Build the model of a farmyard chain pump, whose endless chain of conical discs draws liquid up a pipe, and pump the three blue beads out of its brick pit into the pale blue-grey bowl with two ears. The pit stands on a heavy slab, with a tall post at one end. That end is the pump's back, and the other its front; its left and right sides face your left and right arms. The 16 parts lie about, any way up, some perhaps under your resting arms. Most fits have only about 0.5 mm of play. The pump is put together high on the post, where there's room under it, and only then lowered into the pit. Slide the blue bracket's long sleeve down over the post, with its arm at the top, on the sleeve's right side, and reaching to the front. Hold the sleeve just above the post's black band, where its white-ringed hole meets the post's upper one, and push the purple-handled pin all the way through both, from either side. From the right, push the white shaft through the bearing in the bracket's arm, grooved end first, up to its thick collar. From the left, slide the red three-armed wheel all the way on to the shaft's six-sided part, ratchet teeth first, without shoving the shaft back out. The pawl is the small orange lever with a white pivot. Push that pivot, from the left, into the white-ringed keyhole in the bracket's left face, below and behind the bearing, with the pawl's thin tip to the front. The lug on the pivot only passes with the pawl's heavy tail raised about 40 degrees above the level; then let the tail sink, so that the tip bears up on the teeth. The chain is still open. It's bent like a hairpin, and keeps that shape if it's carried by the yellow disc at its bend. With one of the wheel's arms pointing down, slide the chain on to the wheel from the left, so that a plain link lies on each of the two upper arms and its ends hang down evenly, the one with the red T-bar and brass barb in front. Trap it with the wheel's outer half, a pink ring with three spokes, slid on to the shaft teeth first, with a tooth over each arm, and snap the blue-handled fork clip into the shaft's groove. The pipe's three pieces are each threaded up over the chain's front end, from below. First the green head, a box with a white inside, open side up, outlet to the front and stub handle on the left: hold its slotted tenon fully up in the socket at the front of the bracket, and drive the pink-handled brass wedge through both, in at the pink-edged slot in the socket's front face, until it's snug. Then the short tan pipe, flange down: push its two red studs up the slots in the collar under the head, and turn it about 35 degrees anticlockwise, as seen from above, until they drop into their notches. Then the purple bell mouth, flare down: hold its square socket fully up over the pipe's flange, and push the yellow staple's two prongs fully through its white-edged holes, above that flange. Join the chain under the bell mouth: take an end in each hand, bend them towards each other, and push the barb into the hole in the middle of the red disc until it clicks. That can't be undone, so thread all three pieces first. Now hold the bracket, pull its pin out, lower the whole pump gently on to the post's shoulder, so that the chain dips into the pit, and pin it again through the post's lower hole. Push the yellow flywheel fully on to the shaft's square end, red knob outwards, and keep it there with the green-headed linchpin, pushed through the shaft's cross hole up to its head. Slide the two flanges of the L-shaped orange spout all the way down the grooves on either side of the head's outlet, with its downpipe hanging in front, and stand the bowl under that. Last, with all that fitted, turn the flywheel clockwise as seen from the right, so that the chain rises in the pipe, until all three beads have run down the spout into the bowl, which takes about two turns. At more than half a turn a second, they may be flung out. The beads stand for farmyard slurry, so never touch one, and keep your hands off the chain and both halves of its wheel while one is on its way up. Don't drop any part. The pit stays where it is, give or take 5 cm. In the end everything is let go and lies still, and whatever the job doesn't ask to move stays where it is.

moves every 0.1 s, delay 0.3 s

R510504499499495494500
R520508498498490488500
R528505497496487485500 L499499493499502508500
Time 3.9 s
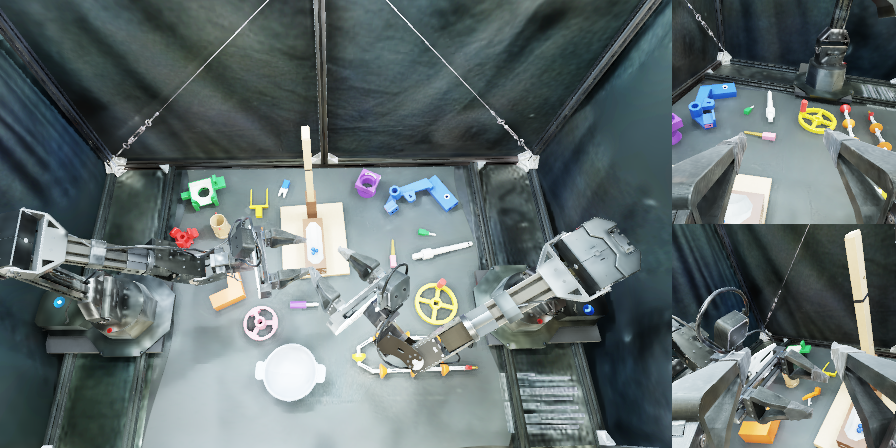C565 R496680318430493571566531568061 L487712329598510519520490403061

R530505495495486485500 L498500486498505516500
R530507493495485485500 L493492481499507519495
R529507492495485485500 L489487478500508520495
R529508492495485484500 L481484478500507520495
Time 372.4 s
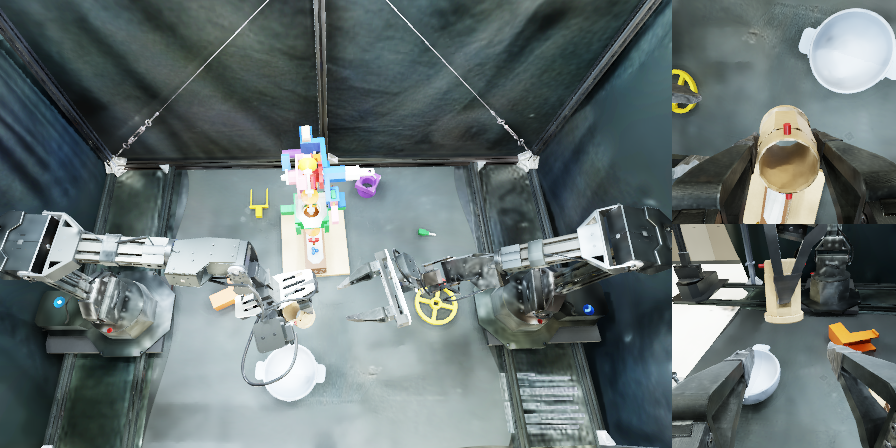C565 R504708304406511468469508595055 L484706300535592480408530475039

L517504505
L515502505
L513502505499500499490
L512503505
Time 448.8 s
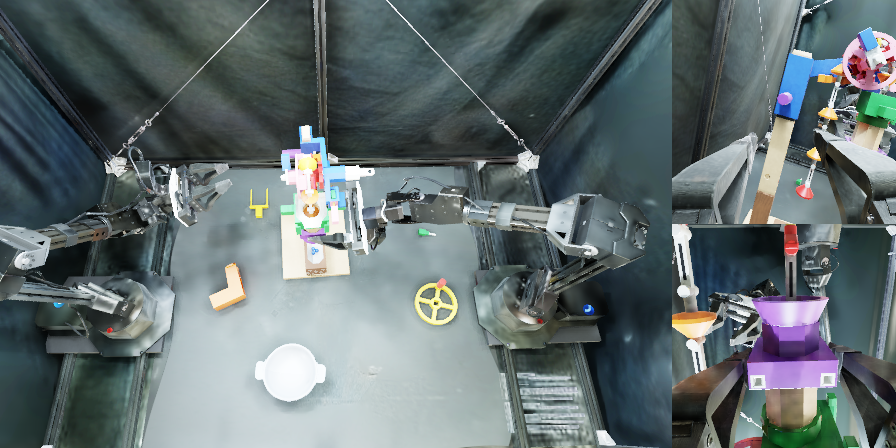C565 R486699343403525499501500400056 L446692367588466535526472408043

L493484534487489485500
L493485532487490485500
L492488531487490485500
L491490529487490485500
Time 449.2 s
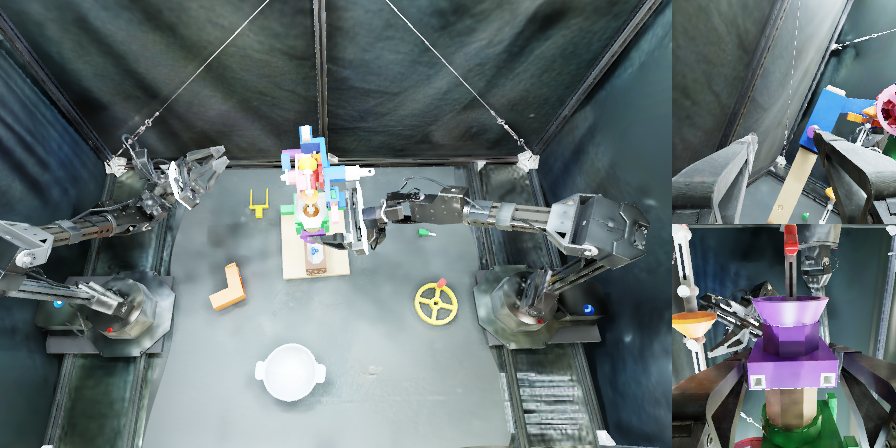C565 R486699343403525499501500400056 L444687377577460550532456416043

L491491527487491485500
L491493525487491484500
L490495525487491484500
L491497522487492484495
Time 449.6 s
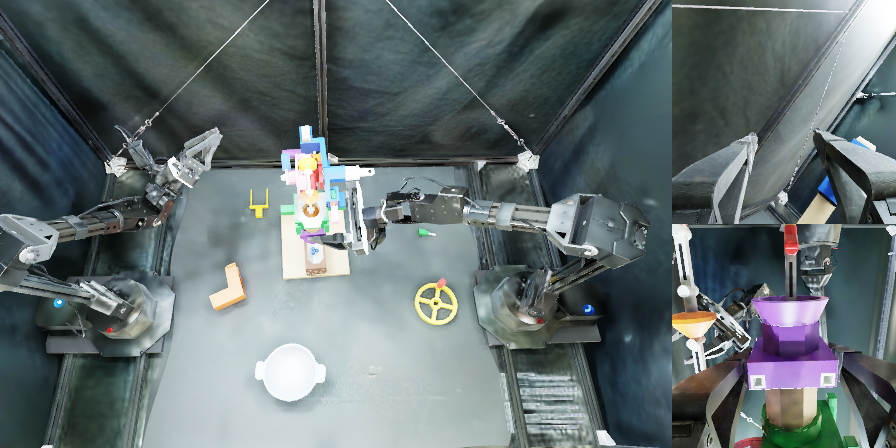C565 R486699343403525499501500400056 L441683388561457566532437429043

L491499521488493484495
L492500519488493484500
L492502518488493484500
L492504515488493483500
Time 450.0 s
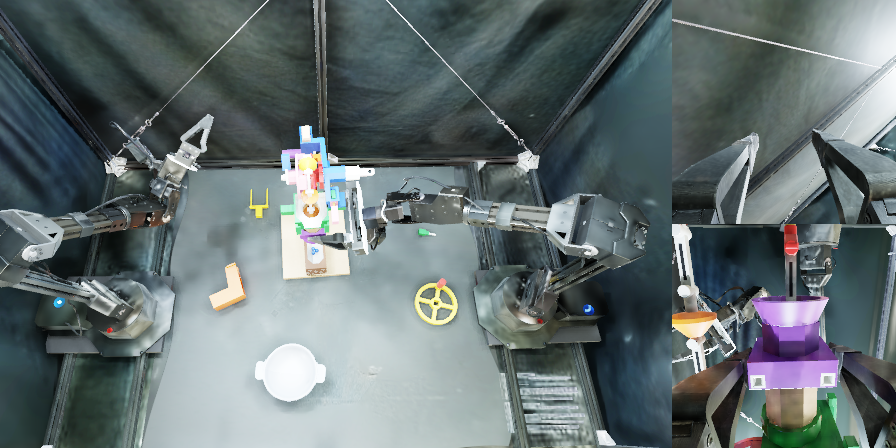C565 R486699343403525499501500400056 L436682396543458580525420445040

L493506514487493483500
L494507512487493483500
L495509511488494483500
L496510508489495484500
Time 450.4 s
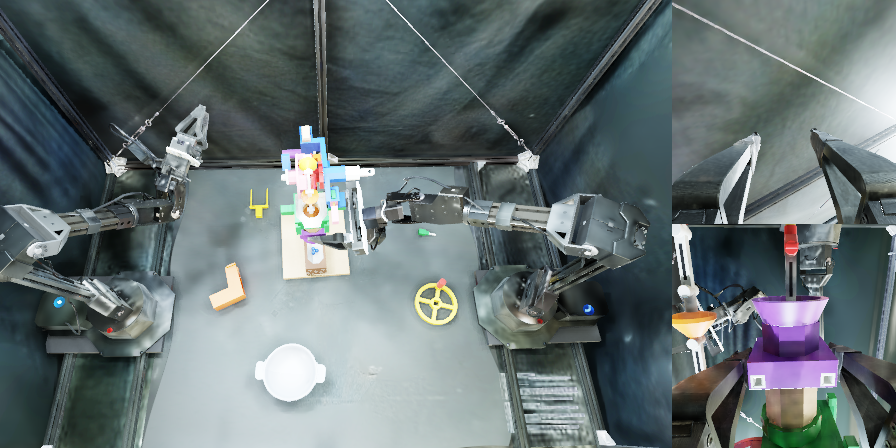C565 R486699343403525499501500400056 L432683402528463589514410458039

L498508506491495486500
L500506504492496489500
L503502502496499493500
L504501501497500494500
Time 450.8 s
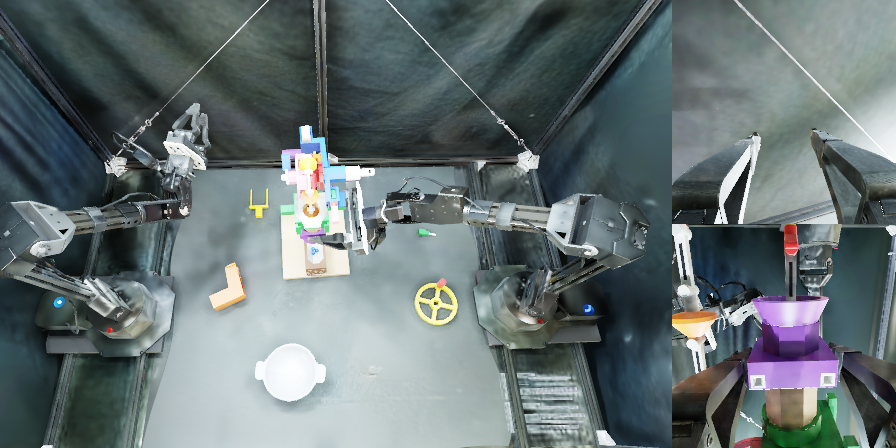C565 R486699343403525499501500400056 L428688407511475596495403475039

L504502501497499494500
L504502501496499493500
L504502500496499493500
L504501501497499493500
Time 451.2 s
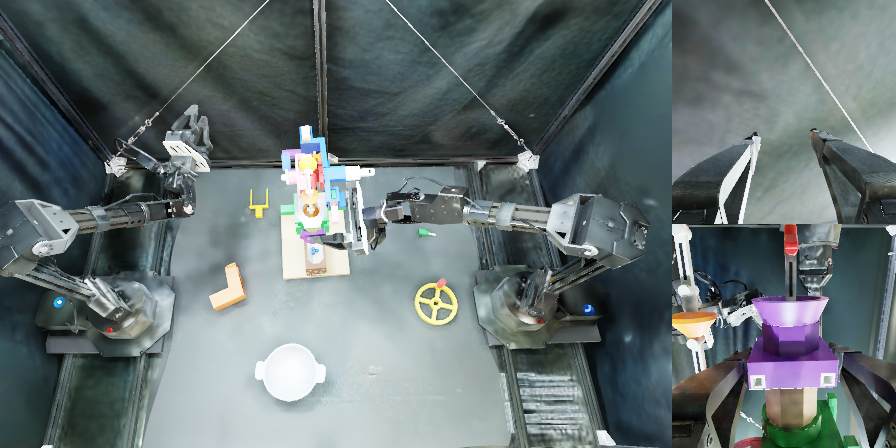C565 R486699343403525499501500400056 L427690408504481598486403482039

L505499500499500496500
L507497499
L507495499
L506494499
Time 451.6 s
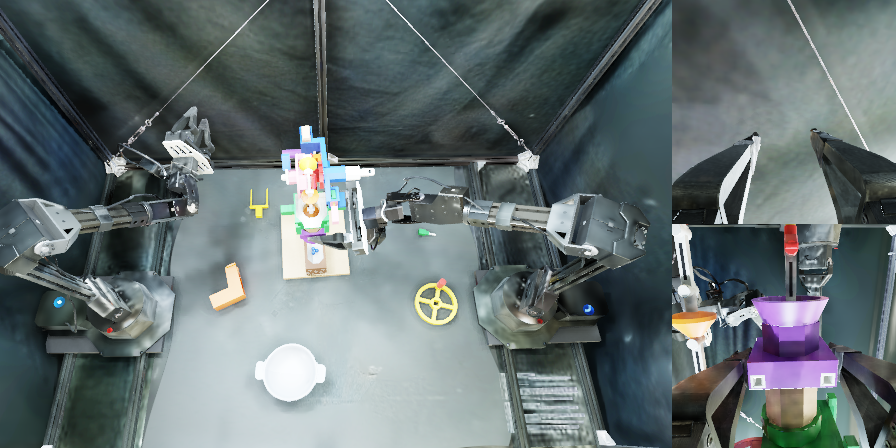C565 R486699343403525499501500400056 L426693409500487599479403487039

L506494499
L506494499
L505495499
L504496499
L502497500
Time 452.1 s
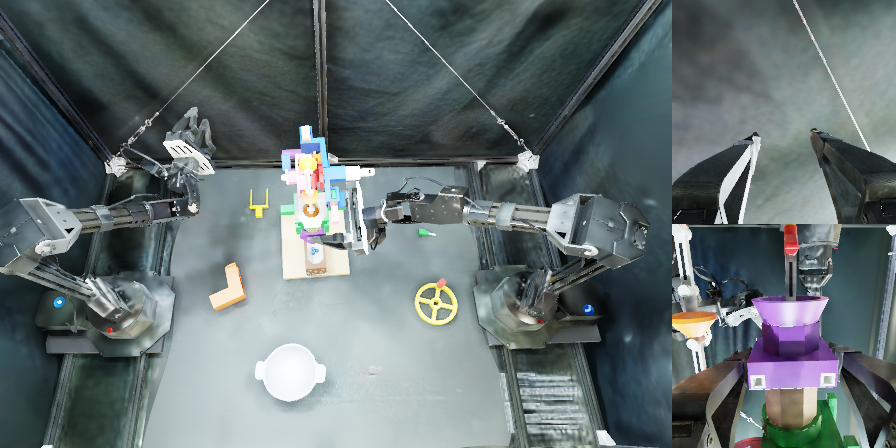C565 R486699343403525499501500400056 L426693409499487599478403487039

L501498500
hold
hold
hold
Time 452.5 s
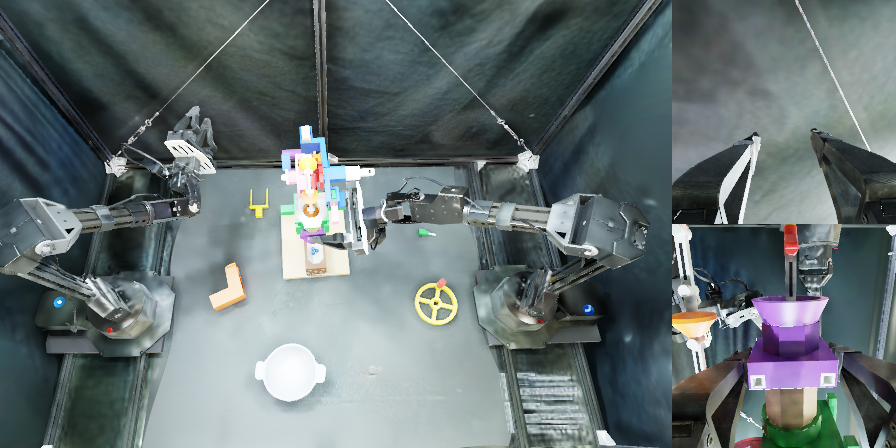C565 R486699343403525499501500400056 L427692409501486599478403487039

L498508501495498494500
L497515500490495487500
L497522499487493483500
L499525498487493483500
L500528496486493483495
L500529495486492483495
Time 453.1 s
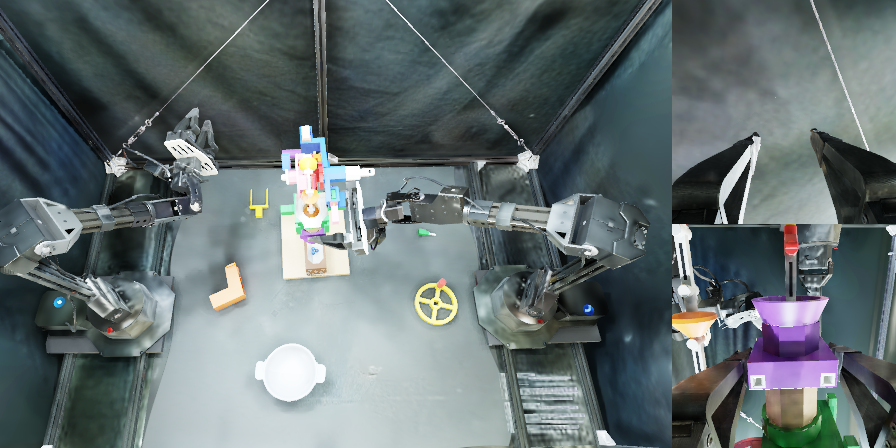C565 R486699343403525499501500400056 L427694409496493600469405492039

L502530493486492483500
L503531491486492483500
L505531489486492484500
L507530488486492484500
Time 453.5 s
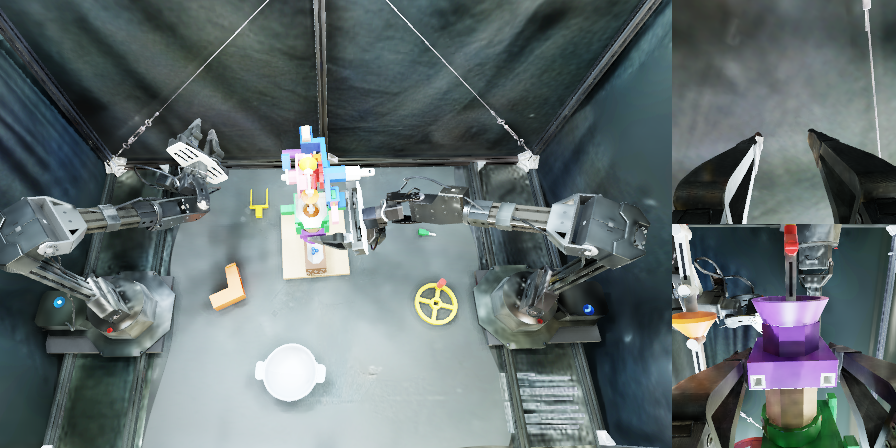C565 R486699343403525499501500400056 L426702408488509599449414502034

L508530486486491483500
L509531484485491483500
L510530481486491483500
L511531480486492483500
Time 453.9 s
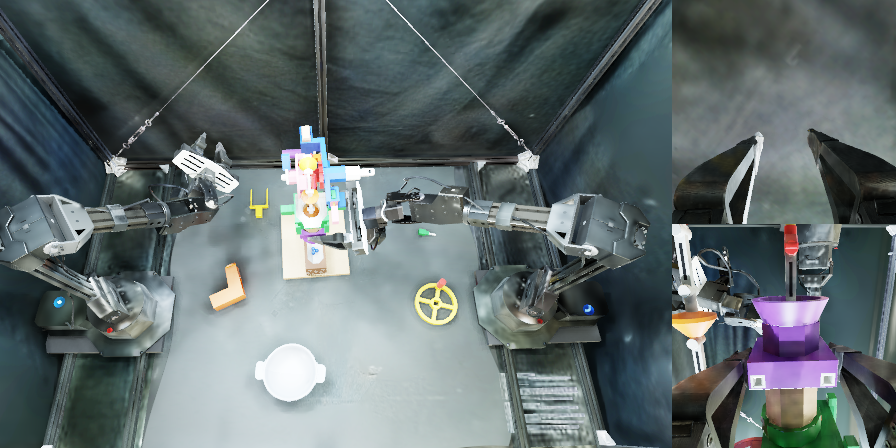C565 R486699343403525499501500400056 L428711405483528595431428508034

L513530478486492484500
L514529477485491484500
L516529475485490484500
L518527473485490484500
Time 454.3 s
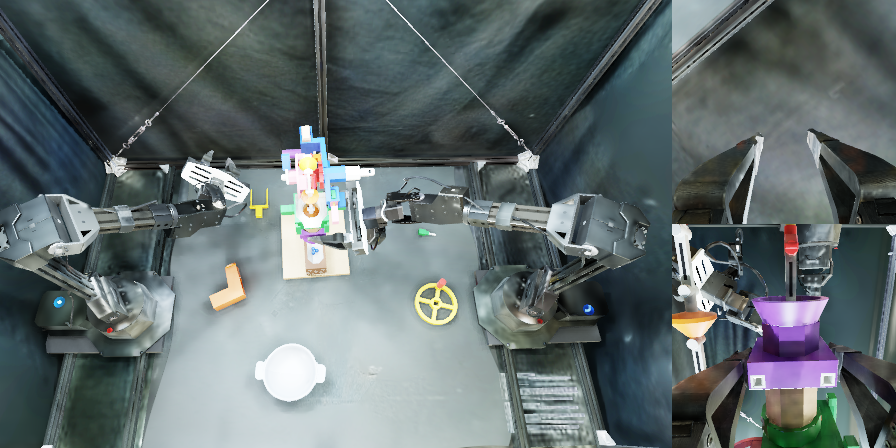C565 R486699343403525499501500400056 L431719400481544588418443511034

L518527471485490484500
L519526470485490484500
L520525469485490484500
L521524468485489485500
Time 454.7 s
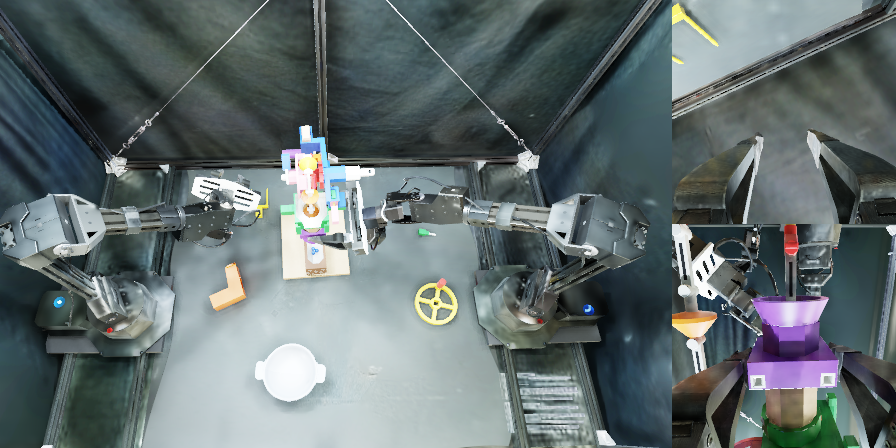C565 R486699343403525499501500400056 L437728392483563576407465508034

L515516478490493490500
L513514479491494492500
L512513480490493491500
L513513479490493491500
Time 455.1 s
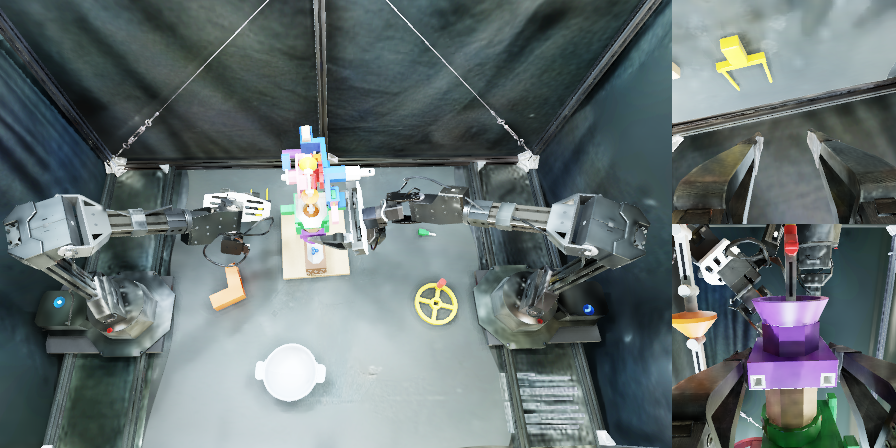C565 R486699343403525499501500400056 L443736383488576563401484502034

L511510484493494493500
L507511491495496496500
L505513496496497497500
L504514498497497497500
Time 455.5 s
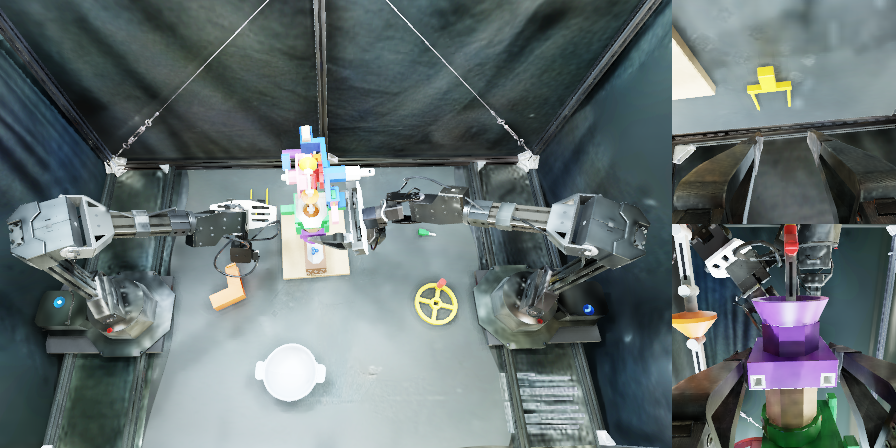C565 R486699343403525499501500400056 L447739377492583555400493496034

L502513500497497497500
L501512500498497498500
L500512501498497498500
L499511502498497498500
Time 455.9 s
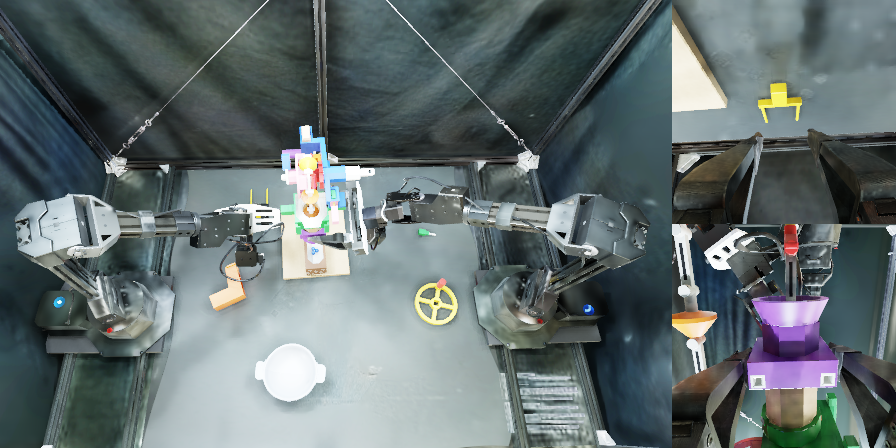C565 R486699343403525499501500400056 L449743376494585552400496494034

L498510502497497499500
L496508501498497500500
L497505501
L498503500
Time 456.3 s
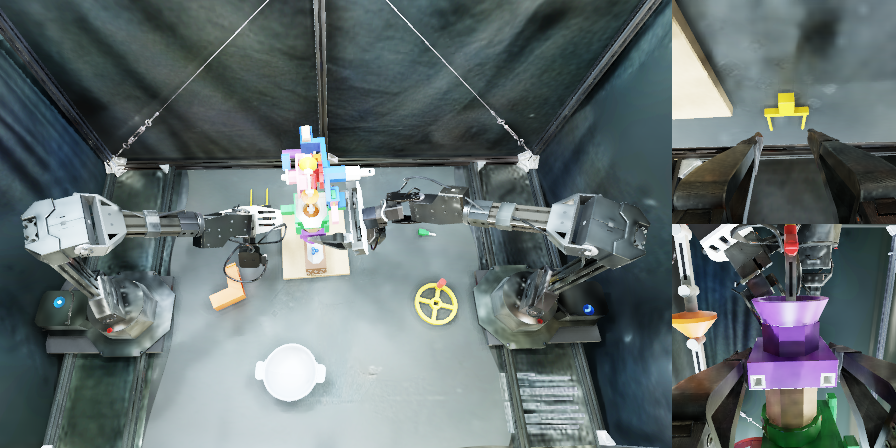C565 R486699343403525499501500400056 L450745376495586551400498494034

L498503500
L498503500
L498503501
L499502500
L498501500
hold
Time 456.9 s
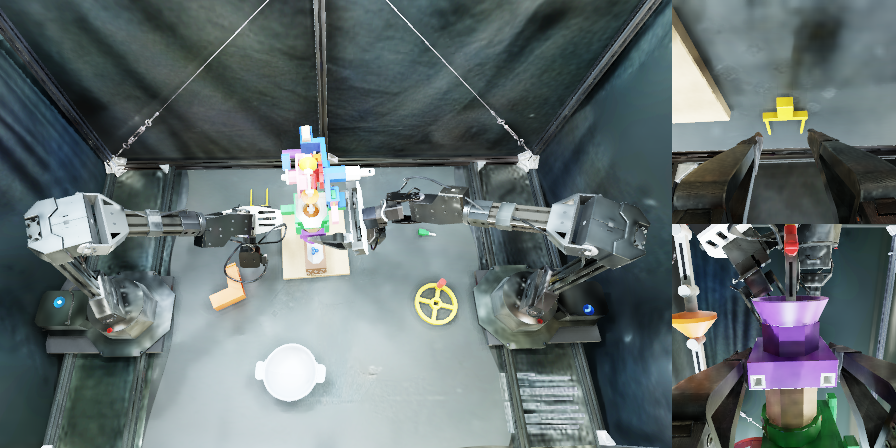C565 R486699343403525499501500400056 L450747376494586550400498493034

hold
hold
hold
hold
